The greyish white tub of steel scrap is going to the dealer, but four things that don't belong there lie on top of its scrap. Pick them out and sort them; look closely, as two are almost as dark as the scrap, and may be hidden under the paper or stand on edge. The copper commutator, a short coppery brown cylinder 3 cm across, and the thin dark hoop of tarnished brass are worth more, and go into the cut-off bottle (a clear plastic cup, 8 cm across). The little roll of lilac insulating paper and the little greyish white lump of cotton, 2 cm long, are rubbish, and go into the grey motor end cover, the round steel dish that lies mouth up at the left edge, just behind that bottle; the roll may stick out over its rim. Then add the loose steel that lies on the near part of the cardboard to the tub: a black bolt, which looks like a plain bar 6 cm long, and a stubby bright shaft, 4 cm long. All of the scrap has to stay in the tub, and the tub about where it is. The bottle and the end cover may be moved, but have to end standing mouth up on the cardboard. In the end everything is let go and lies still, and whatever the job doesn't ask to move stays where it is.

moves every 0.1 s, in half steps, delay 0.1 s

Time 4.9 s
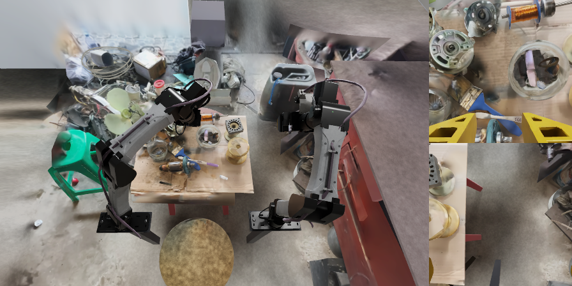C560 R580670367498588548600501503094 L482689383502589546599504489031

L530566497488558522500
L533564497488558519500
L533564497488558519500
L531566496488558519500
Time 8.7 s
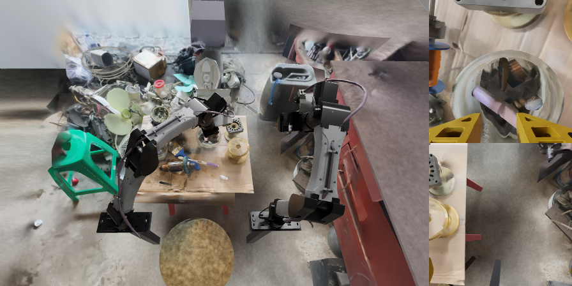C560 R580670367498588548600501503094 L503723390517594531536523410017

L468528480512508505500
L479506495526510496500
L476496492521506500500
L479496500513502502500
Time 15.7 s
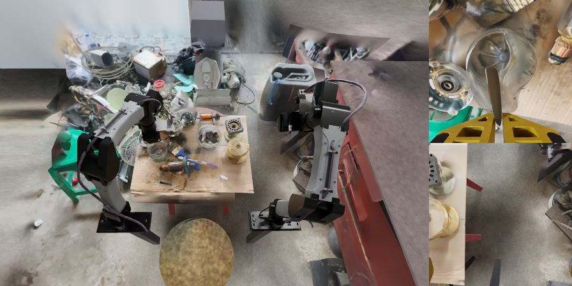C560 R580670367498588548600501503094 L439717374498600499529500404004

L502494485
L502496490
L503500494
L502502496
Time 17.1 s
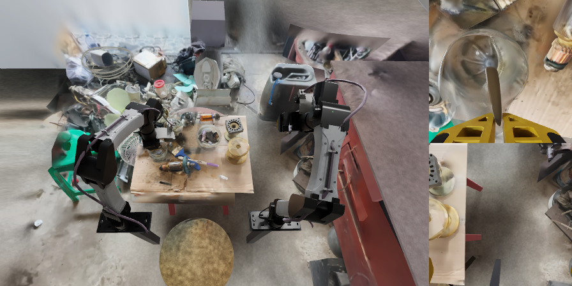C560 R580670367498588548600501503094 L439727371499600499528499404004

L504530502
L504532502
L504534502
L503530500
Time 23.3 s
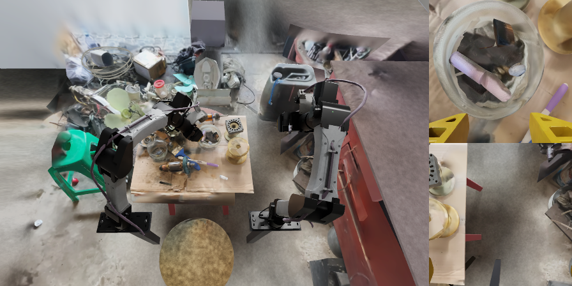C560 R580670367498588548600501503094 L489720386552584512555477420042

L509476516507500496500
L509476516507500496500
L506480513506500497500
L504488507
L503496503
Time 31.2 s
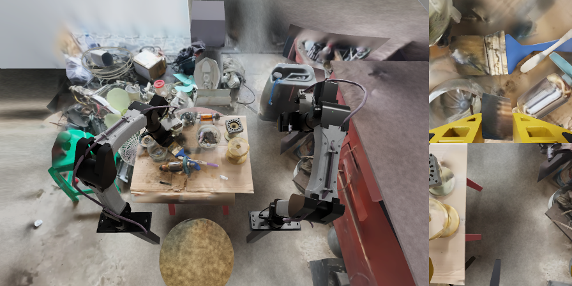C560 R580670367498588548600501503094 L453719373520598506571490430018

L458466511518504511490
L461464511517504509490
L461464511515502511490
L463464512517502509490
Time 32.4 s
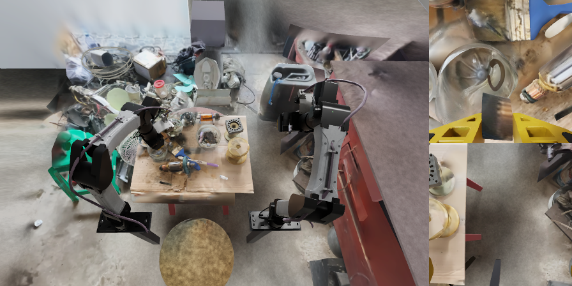C560 R580670367498588548600501503094 L444721371513599504570494429018

L485462516517500504490
L485462516517500504490
L488468516514500504490
L494478514510500502490
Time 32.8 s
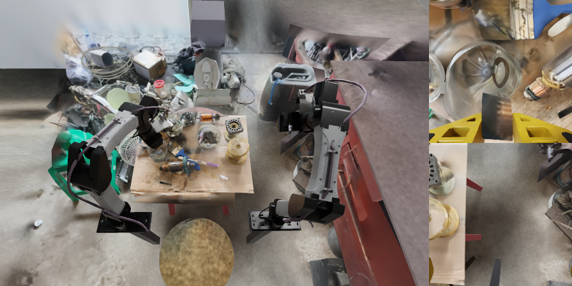C560 R580670367498588548600501503094 L443718372511599509570498429018

L498486513
L501488510
L502488509
L503492506
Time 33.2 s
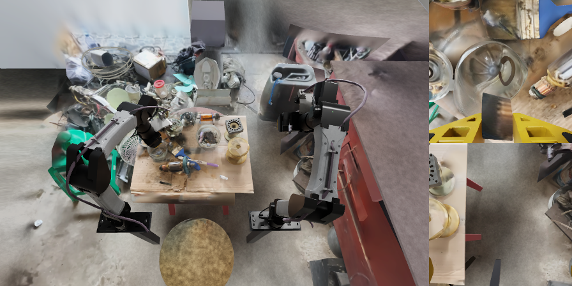C560 R580670367498588548600501503094 L442717372510599510570500428018

L501494504
hold
hold
hold
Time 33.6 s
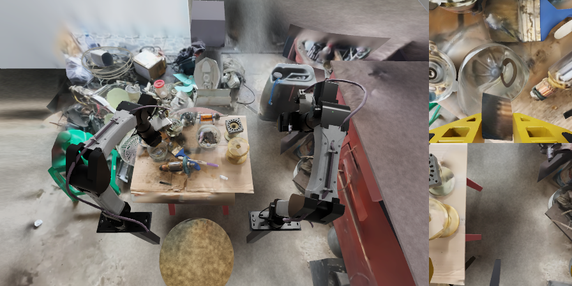C560 R580670367498588548600501503094 L442716373511599511570500429018

hold
L506524500
L508550500
L507574496
L502588479489502502490
L501582477487502504490
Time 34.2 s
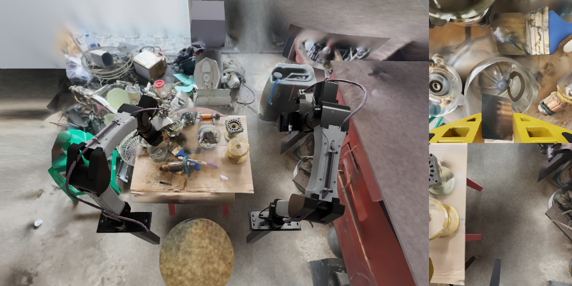C560 R580670367498588548600501503094 L443721376512598517570503429018

L501568477487502504490
L503568476484502503490
L503570476484502503490
L501570475484502503490
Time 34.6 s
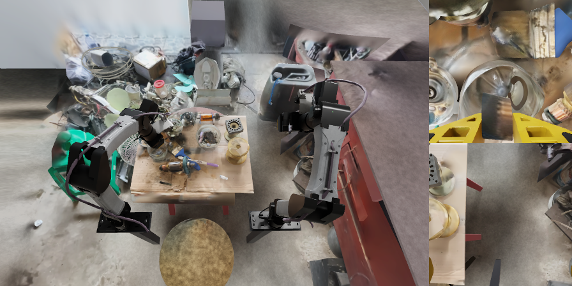C560 R580670367498588548600501503094 L443725377513598518570504429018

L500564473484502503490
L501560475486502502490
L503560476486502502490
L501564475484502503490
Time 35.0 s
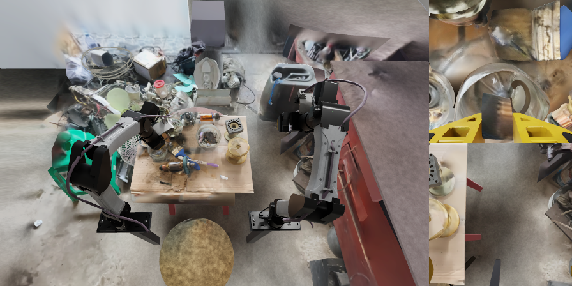C560 R580670367498588548600501503094 L443728377513598518570504429018

L501564472484502503490
L501560472484502503490
L501552472484502503490
L500548473486502502490
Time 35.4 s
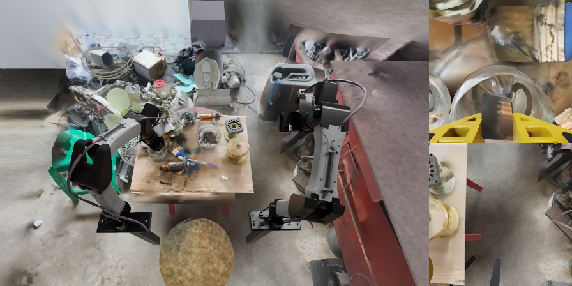C560 R580670367498588548600501503094 L443731376512598517570504429018

L501544475486502502490
L501544472486502502490
L503544473486502502490
L502536479489502502490
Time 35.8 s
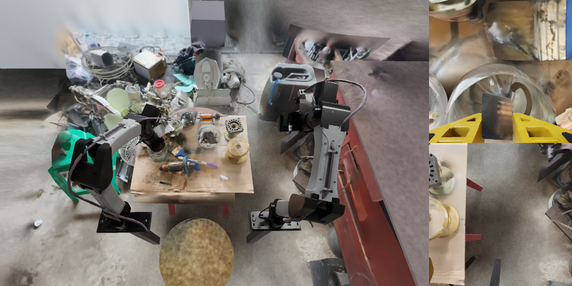C560 R580670367498588548600501503094 L442734375511598514570502429018

L502520487493500501490
L503506494
L506502497
L506502497
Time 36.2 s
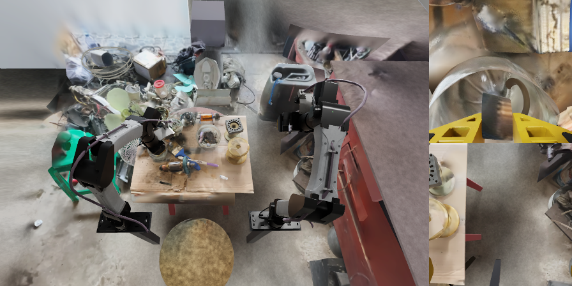C560 R580670367498588548600501503094 L442736374511599511570501428018

L503502497
hold
hold
hold
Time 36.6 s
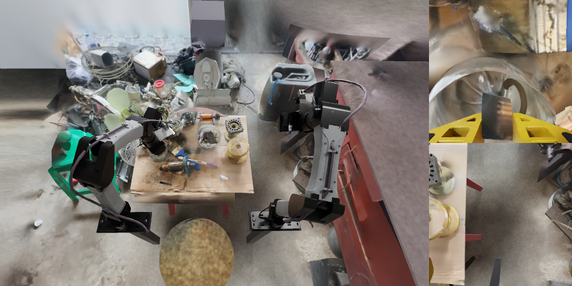C560 R580670367498588548600501503094 L443736373511599511570500428018

hold
L500500500500500500514
L500500500500500500512
L500500500500500500509
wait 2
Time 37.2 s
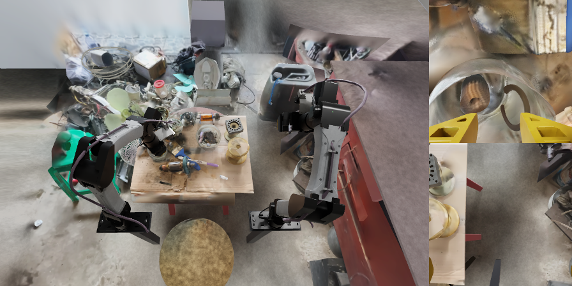C560 R580670367498588548600501503094 L443736373511599511570500428029

hold
L504466513504500499500
L507432526510500496500
L506410530513500496500
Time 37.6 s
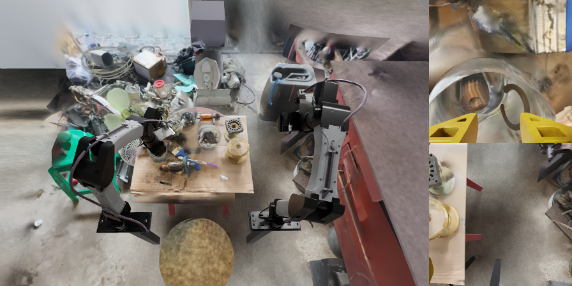C560 R580670367498588548600501503094 L442735372510599508570499428029

L505396533516498497500
L502384517513500496500
L505372509511500498500
L528384513517492498508
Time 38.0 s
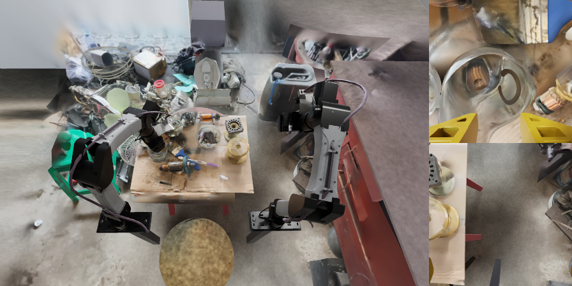C560 R580670367498588548600501503094 L442723372510599506570497428029

L550402517518484500508
L569432516521472502500
L572450523527462506500
L551466524522464507500
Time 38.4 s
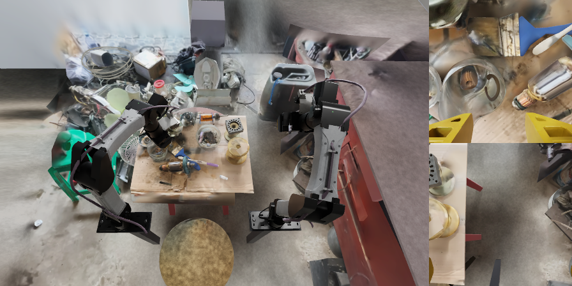C560 R580670367498588548600501503094 L454714372510599513574501433036

L549474531522460507500
L556480535522458507500
L556482535522462507500
L561480534524460505500
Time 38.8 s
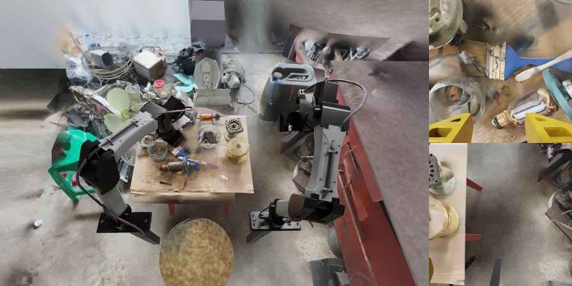C560 R580670367498588548600501503094 L465714373504598520583507444036

L563478537527458506500
L559476536527460506500
L562478536527458506500
L563478537528454507500
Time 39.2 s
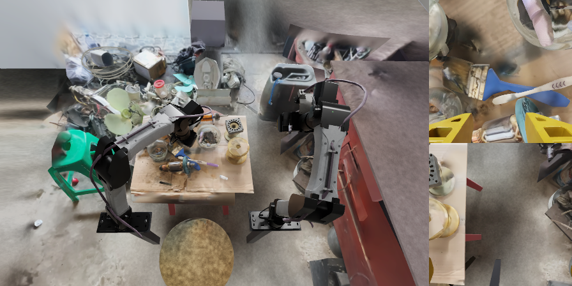C560 R580670367498588548600501503094 L477714375498596527590514459036

L548478535525462507500
L548482532522470504500
L542480532520476504500
L548480532518482502500
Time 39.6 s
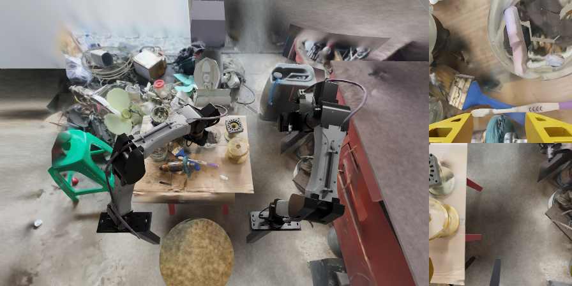C560 R580670367498588548600501503094 L487715378491594532594518473036

L543482526515486502500
L533482524515490502500
L526482523514492501500
L520480522513494502500
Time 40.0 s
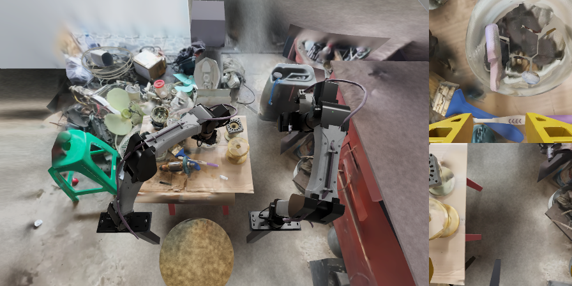C560 R580670367498588548600501503094 L494716379489594533595519477036

L517482519511496503500
L516482521511496503500
L515484519513498502500
L515484519511498501500
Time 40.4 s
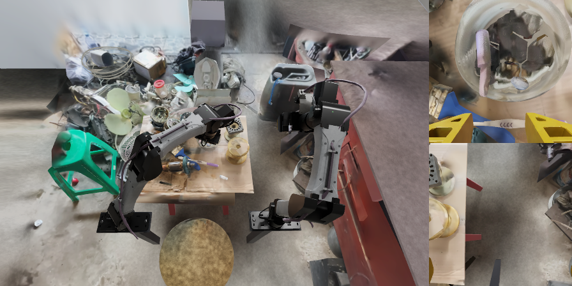C560 R580670367498588548600501503094 L497717380488594533596520478036

L513482518511498501500
L509482519510498502500
L502482514511498503500
L499482514511498503500
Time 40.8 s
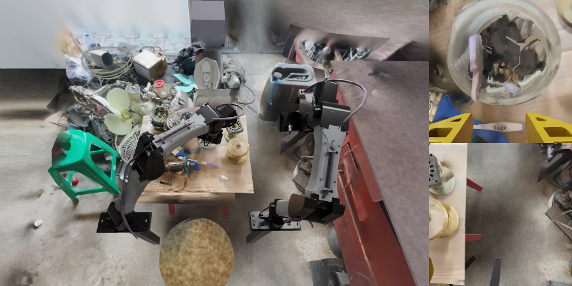C560 R580670367498588548600501503094 L499717380489593534596519478036

L499480514510498502500
L498482515510498502500
L498482515510498502500
L498484513508498503500
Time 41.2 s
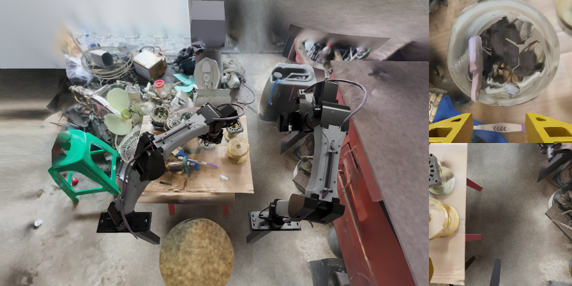C560 R580670367498588548600501503094 L499716381489593535596520479036

L497490508507498502500
L498496504
hold
hold
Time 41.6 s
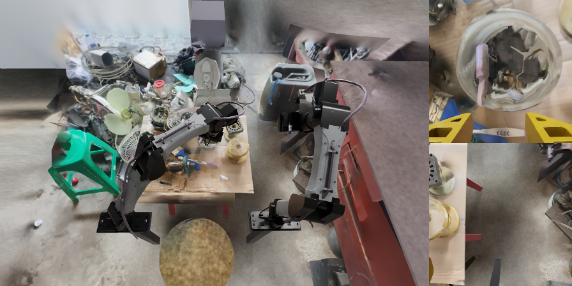C560 R580670367498588548600501503094 L499714382487592538596522480036

hold
hold
hold
L497502497
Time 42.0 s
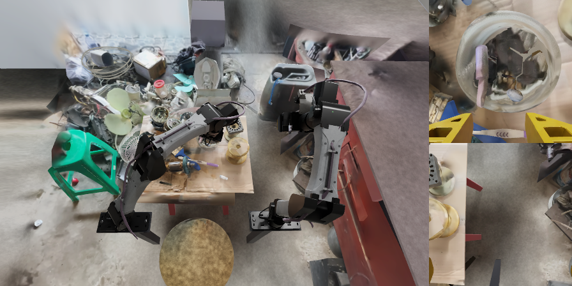C560 R580670367498588548600501503094 L499714382488591538596521480036

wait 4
L500496500
hold
L497506500493498493500
L494514503487494485500
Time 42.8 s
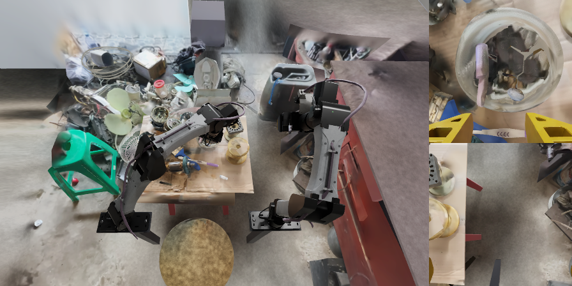C560 R580670367498588548600501503094 L499715382487592538596522480036

L496524498477490475500
L493522501475486469500
L493508501479486473500
L497500497481488474500
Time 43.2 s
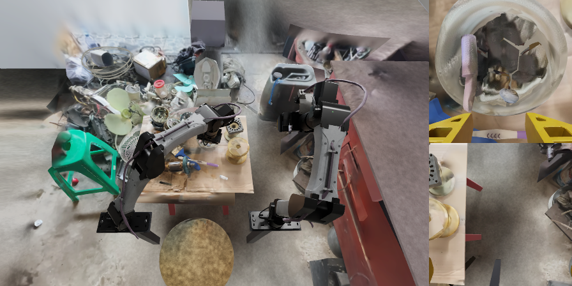C560 R580670367498588548600501503094 L498722382493596527598511483036

L503496497484490474500
L500498497483490475500
L497496500484490477500
L499496501487490477500
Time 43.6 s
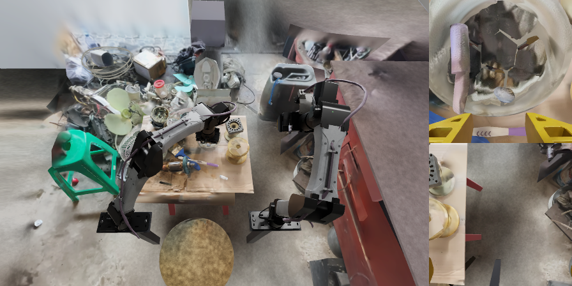C560 R580670367498588548600501503094 L498725381501598519599502487036

L500494500487492477500
L500492500486492478500
L500486500490494482500
L500482503495496486500
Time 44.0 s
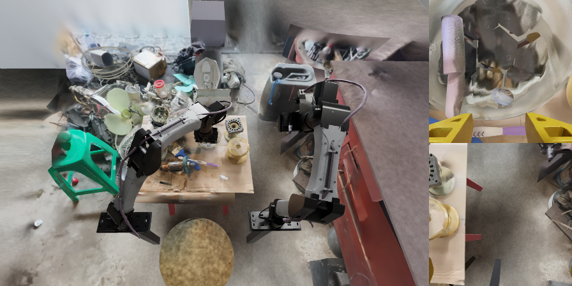C560 R580670367498588548600501503094 L498727381507599513599494491036

L500482503498498489500
L500480503499498490500
L498476504500498492500
L497476506500498492500
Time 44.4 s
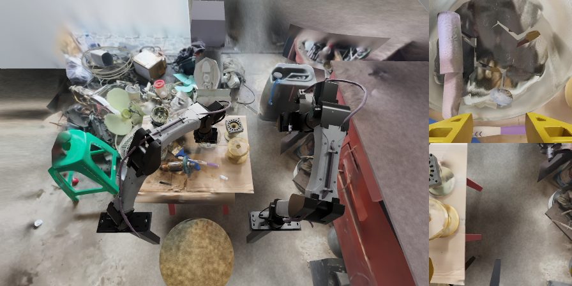C560 R580670367498588548600501503094 L499728380509599512599493491036

L497480506502498493500
L498488504
hold
L501504499
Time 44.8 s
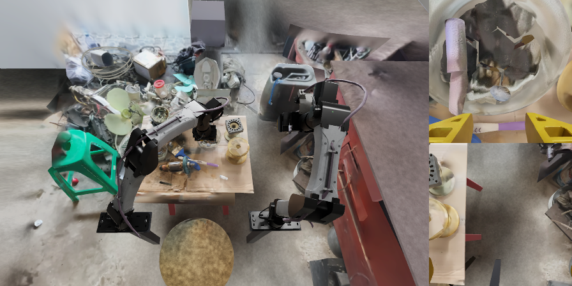C560 R580670367498588548600501503094 L498725381512598513599489492036

L500504500
L500504500
L500504500
L500504500
L500504500
L500504500
L500504500
hold
L503508497498492507489
L509510495498486515489
